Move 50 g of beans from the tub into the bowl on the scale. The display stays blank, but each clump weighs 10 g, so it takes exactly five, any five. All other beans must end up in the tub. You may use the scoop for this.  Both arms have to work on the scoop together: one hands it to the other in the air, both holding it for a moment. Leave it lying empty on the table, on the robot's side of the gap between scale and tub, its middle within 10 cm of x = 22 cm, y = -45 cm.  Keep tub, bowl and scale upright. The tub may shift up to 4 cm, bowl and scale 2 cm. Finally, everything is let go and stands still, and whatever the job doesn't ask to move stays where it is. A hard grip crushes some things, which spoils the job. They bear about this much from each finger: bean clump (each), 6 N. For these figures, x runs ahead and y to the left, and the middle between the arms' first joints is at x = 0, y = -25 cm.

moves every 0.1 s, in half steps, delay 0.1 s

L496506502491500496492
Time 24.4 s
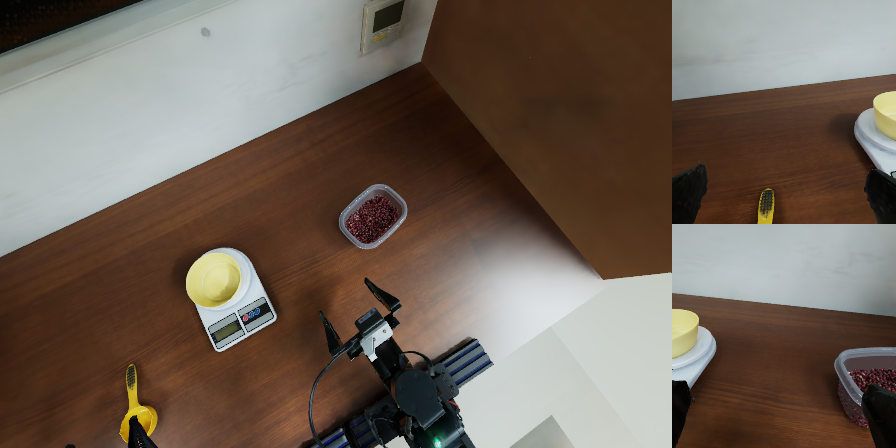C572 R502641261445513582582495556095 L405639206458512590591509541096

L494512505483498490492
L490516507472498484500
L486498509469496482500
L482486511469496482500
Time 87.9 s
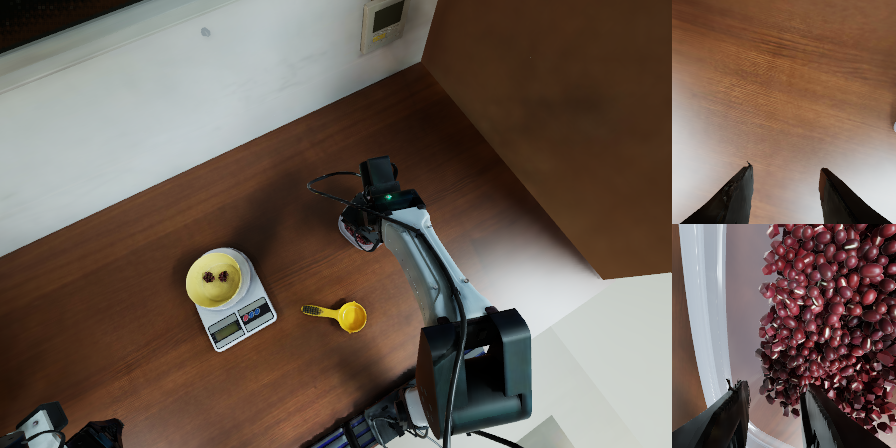C572 R510668306476595521574532441027 L404643206476595522570501571041

R499538484492500497500
R500532483492500497500
R499530484494500498500
R499530484494500498500
R500530483492500497500
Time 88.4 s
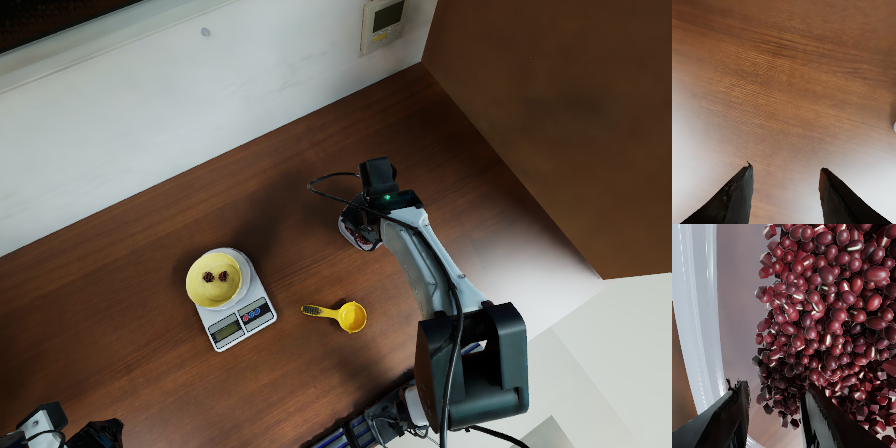C572 R510670306476595521574532441027 L404643206476595522570501571041

R499524484494500498500
R500518490
R500508497
hold
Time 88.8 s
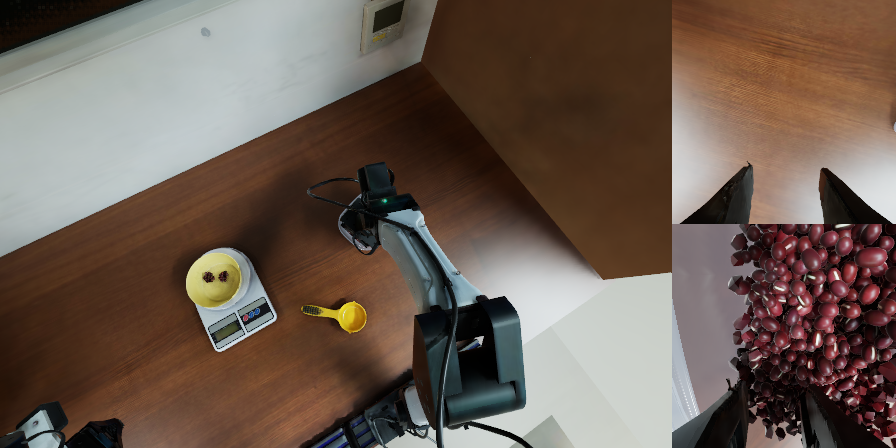C572 R510673304476595518574530440027 L404643206476595522570501571041

R501502498500500497492
R501502498500500497492
R500502500500500500495
hold
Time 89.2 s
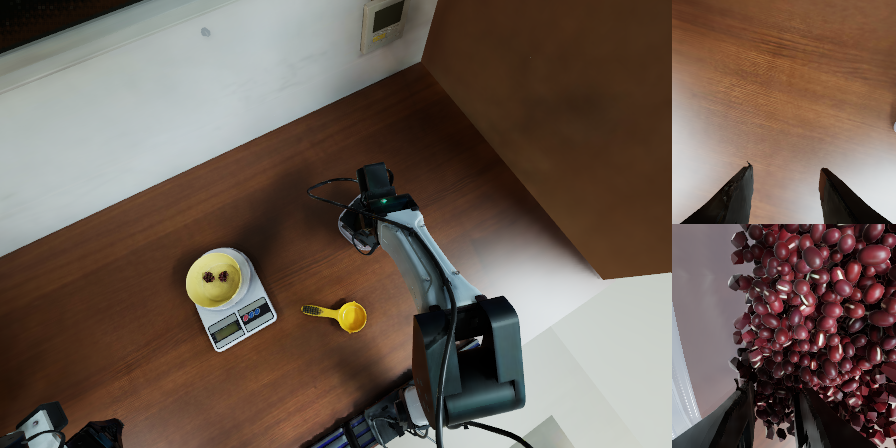C572 R509673304476595518574530440020 L404643206476595522570501571041

R499492504503500500500
R500484510506500502500
R510442503506500502500
R520400493506500502500
R512362494511488498500
R496336509521476498500
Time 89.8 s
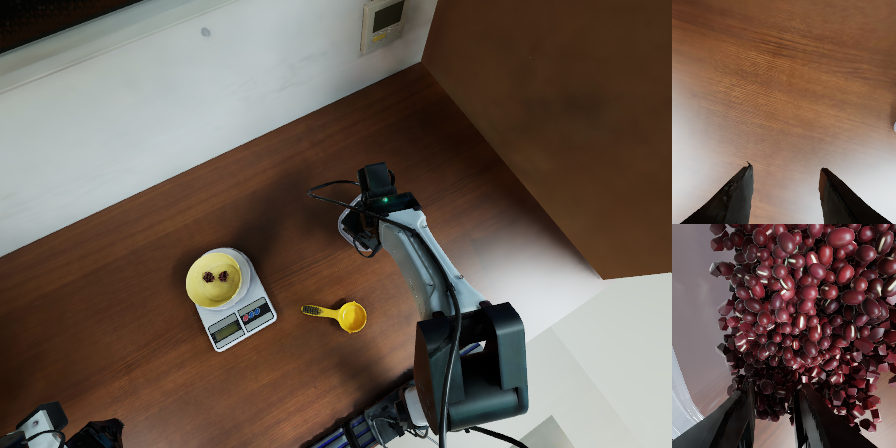C572 R511670300478597512575525438020 L404643206476595522570501571041

R492372524524478500500
R498418523523484502500
R499454514516490502500
R501464508512494501500
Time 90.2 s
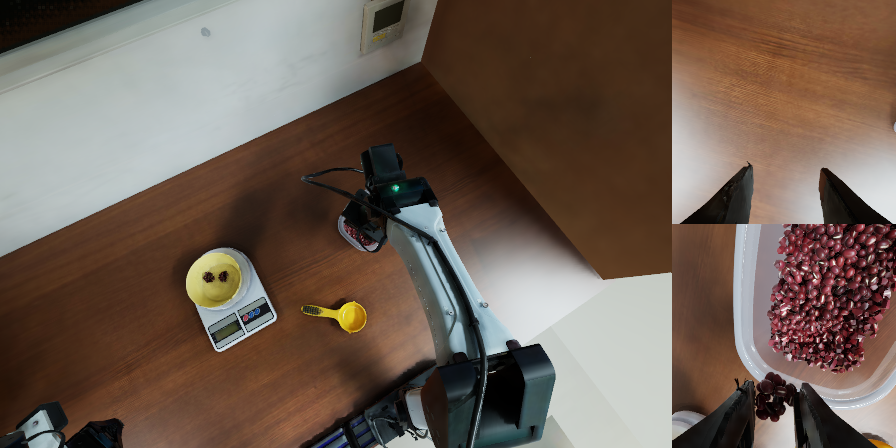C572 R510656301477596516579528446020 L404643206476595522570501571041

R501464506509496501500
R502464507509496501500
R500464510510498503500
R499468512510498503500
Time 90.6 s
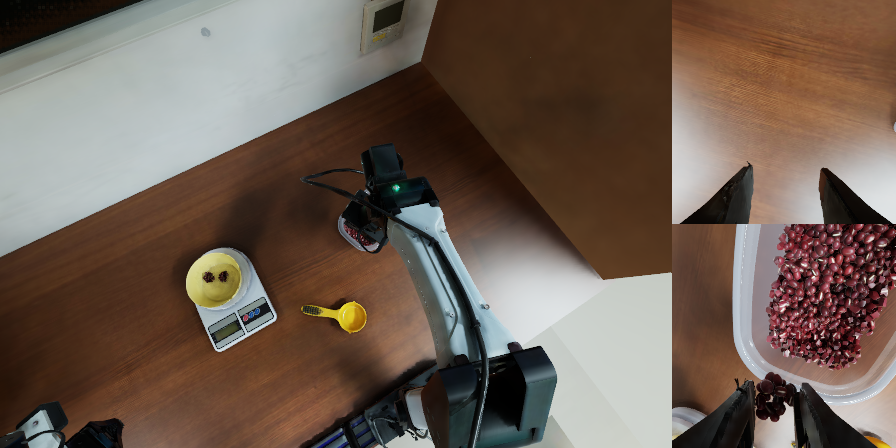C572 R510654301477596516580528448020 L404643206476595522570501571041

R501482506506500502500
R500496503
hold
hold
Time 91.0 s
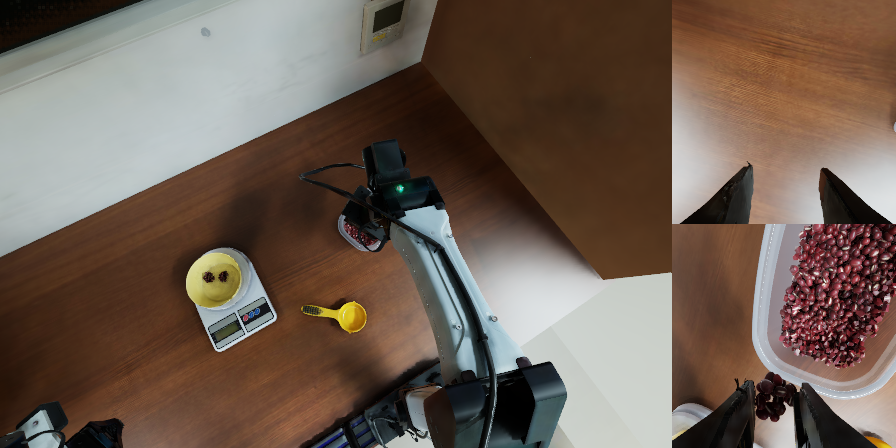C572 R510651302477595520581531450020 L404643206476595522570501571041

R485502494497500500500
R468502486494502501500
R448502477491504499500
R429502468488504499500
R425504467488508499500
R429506468487512498500
